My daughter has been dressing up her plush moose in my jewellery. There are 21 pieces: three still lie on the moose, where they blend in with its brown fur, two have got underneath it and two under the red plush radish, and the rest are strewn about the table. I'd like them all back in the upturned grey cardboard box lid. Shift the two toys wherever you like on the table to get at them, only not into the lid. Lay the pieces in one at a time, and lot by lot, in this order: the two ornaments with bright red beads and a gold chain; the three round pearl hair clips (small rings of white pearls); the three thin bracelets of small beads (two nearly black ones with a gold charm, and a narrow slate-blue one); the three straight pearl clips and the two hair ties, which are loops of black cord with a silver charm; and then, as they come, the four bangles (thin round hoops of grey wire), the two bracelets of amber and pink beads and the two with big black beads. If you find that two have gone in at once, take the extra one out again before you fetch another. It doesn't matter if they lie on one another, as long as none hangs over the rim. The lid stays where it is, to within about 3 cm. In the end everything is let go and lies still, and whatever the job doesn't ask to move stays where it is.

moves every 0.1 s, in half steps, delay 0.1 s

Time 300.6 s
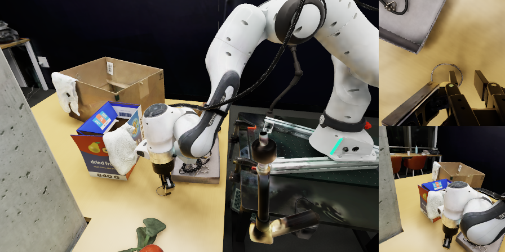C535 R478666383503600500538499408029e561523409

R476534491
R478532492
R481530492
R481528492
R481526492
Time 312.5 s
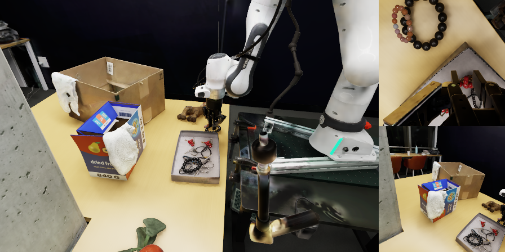C535 R527652469500600501563501422025e591494450

R490518576497492500500
R489520581497494500500
R489520586496494499500
R490528589
R489534586
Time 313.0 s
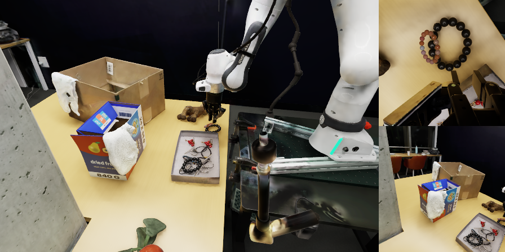C535 R529652483500600501566501425025e593496456

R487534561
R484548536
R483554517
R482552509
R481552511
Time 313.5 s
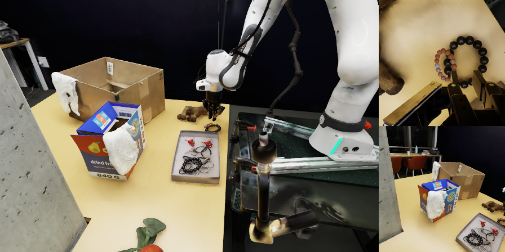C535 R530656492501600500566500425025e593500461

R482548513
R483542515
R482540516
R482538516
R482534516
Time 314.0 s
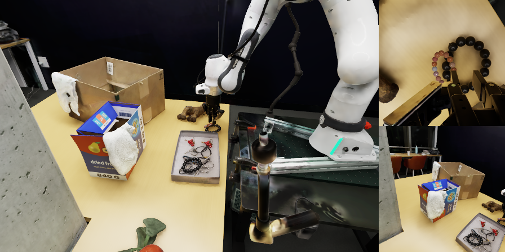C535 R530661491502600499565498424025e591504463

R483532515502496504500
R483532515503496505500
R483532515505496504500
R485532516
R483530515
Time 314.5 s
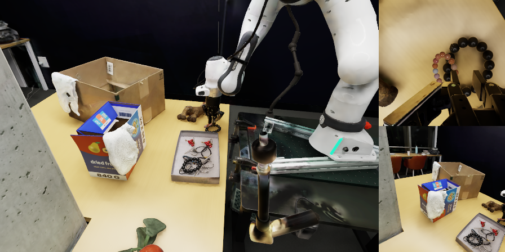C535 R529663491501600499566498424025e590505464

R483528515
R483524515
R485522516
R486522514
R486522514
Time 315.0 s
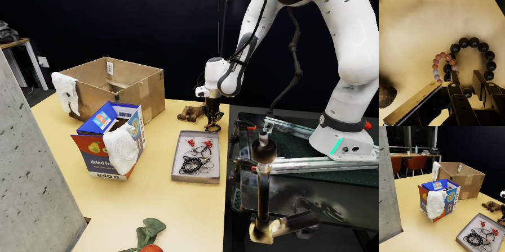C535 R529664491501600499566498425025e589507464

R488520511
R491516508
R493508505
R496502502
hold
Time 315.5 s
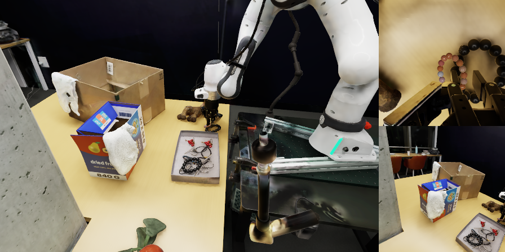C535 R527667493500600500567500426025e588509465

R501494498
R503494497
R503496497
R503496497
R503496497
R503496497
R503496497
R503496497
R503496497
R503496497
R503496497
R503496497
R503496497
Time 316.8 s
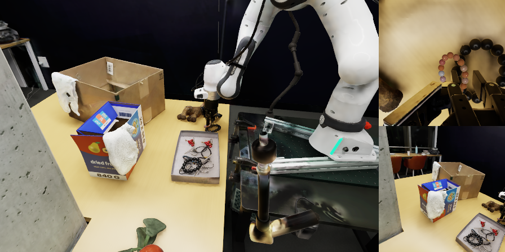C535 R527667493500600500567500425025e588510466

R504496498
R504496498
hold
hold
hold
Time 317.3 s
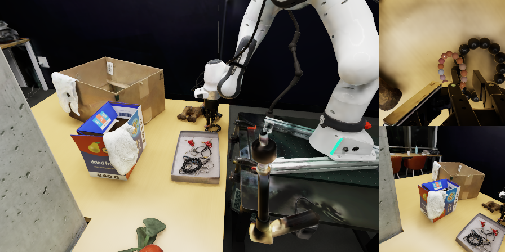C535 R527667493500600500567500426025e588509465

hold
hold
R500502503498500499475
R500502503498500499475
R500502503498500499479
R499502502498500499488
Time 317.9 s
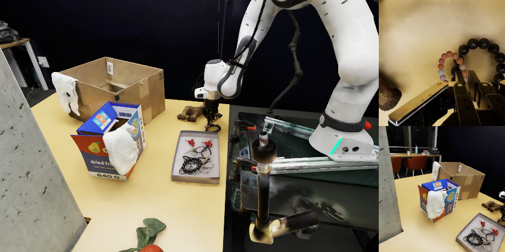C535 R528666493500600500567500425011e588509465

R500502500498500499492
R499502502498500499492
R499502502500500500492
hold
hold
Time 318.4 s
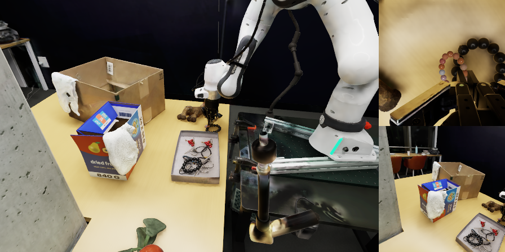C535 R528666493500600500566500425009e589508465

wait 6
R499490502
R499476502
R500450500
R501424498
R504410495
R509406492
R517430488
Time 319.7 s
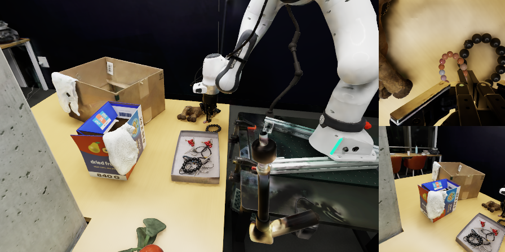C535 R525659495500600501566501425009e591505464

R521456486
R520478485
R518490484
R516494487
R512492492
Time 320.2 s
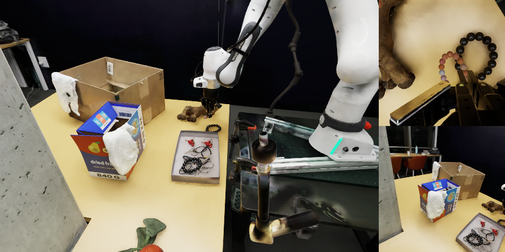C535 R526653494500600501566501425009e594500462

R507490495
R501492498
R500494500
hold
hold
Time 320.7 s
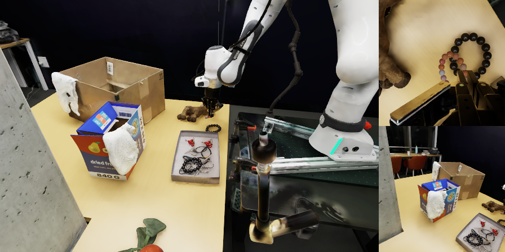C535 R528651493500600500566500425009e595498461

R497504500
R497504500
R497504500
R497504500
R497504500
R497504500
R497504500
R497504500
R497504500
R497504500
R497504500
R497504500
R496502502
R496502502
R495500503
R495500503
R493500487
R492500468
R491500438
R491498416500504500492
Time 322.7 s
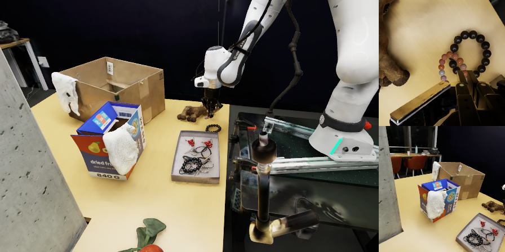C535 R527652491500600500567500426009e595498461

R495498414500506500492
R499492409501508498492
R503488407501510498492
R506484407503512500492
R505482404503512500492
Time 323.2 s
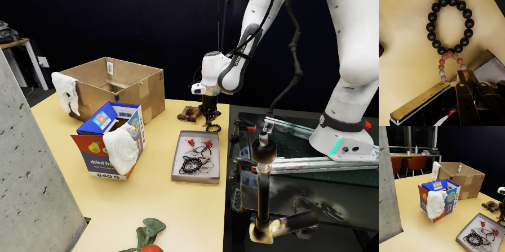C535 R523654475500600498565499424009e591498456

R508482404504512498492
R509482407504512498492
R509490409506512499492
R508498411506512499492
R510504418506510499492
